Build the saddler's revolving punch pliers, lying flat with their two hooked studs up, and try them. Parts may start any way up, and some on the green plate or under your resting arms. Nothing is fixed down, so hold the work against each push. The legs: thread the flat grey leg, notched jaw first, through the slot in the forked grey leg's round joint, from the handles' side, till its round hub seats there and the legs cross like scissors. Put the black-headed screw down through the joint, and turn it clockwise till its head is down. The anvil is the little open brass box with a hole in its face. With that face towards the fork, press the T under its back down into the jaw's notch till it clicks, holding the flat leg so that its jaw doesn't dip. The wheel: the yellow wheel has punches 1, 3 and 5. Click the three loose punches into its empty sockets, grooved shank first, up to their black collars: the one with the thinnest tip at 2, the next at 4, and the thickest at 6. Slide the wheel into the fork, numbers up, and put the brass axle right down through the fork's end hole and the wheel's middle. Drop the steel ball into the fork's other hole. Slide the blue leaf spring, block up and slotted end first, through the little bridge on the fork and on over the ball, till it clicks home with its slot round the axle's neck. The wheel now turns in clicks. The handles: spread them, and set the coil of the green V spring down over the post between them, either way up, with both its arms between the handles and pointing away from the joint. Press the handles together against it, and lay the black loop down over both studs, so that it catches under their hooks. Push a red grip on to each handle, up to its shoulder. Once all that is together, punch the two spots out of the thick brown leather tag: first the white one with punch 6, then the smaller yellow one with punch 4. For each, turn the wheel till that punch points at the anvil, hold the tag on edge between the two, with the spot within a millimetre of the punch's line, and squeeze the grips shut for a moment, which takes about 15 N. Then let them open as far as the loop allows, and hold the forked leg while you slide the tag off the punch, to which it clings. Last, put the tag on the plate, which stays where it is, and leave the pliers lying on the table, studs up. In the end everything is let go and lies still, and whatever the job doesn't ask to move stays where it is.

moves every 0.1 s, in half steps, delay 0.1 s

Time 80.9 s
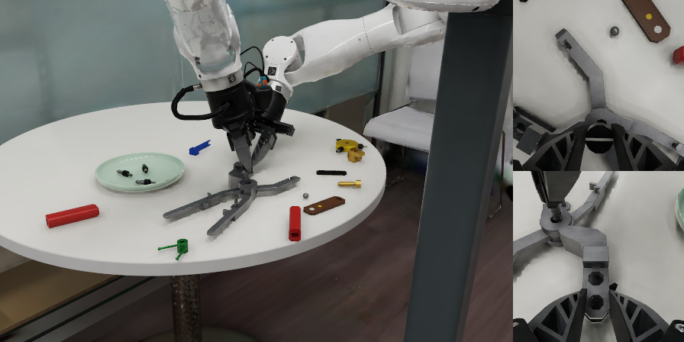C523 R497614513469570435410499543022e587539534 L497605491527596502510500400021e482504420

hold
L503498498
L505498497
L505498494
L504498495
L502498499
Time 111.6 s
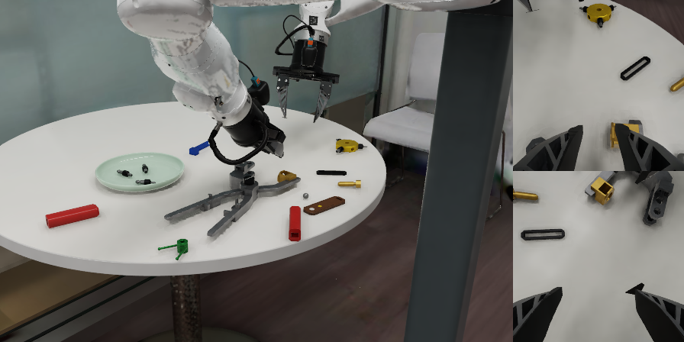C523 R527596547481589459404492525067e607510545 L515604511545572553576500435028e480516410

R528468617487572502500 L598510595502498499500e538550579
R528468617487572502500 L595512597502496499500e547558577
R531468618487572502500 L596516599503494498500
R531468618485572503500 L591518600502494499500
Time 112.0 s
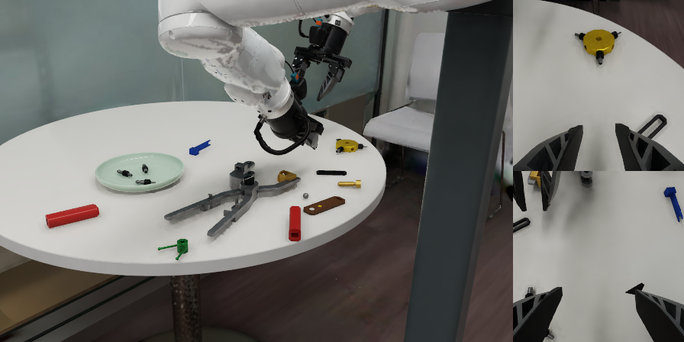C523 R533589570460585465429496571067e616510545 L533608530543571555579501438028e488524425

R527474601488562504500e525512494 L581518585
R522480584491552501500e518512495 L568514572502498499500
R509488545496528501500 L536508541e538524530
R504496517500508500500 L515500514e515514507
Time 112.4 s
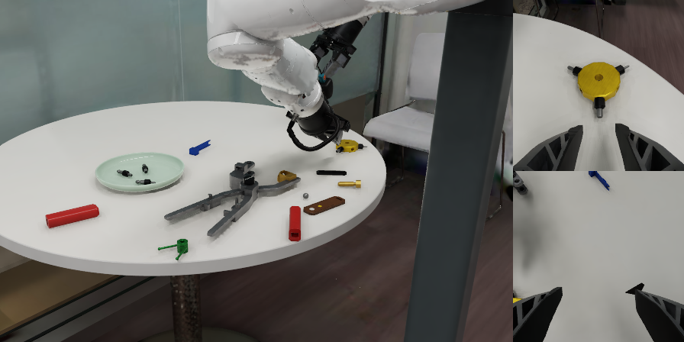C523 R537584586448582476458500591067e620511544 L546611543542571556580500440028e499530437

L500498503
hold
hold
L497498502
L497498502
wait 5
L506518513
L514534524
